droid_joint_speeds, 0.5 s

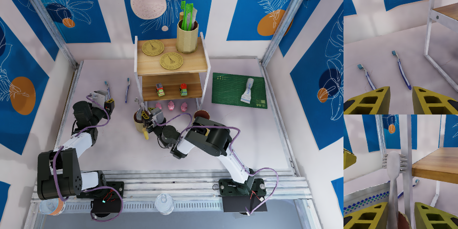R joints 60 128 52 84 24 1, 323 111 136, 81 58 11, 59 -81 -7, 25. L joints 8 73 26 30 24 12, 375 289 167, 91 -29 -30, -32 -94 -8, 20. Camera -164 -7 960, 50 0 -87, -2 -100 -1

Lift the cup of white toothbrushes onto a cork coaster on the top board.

[0.10, -0.41, -0.49, 0.00, 0.17, 0.06, 0.73, 0.00, 0.00, 0.00, 0.00, 0.00, 0.00, 0.77]
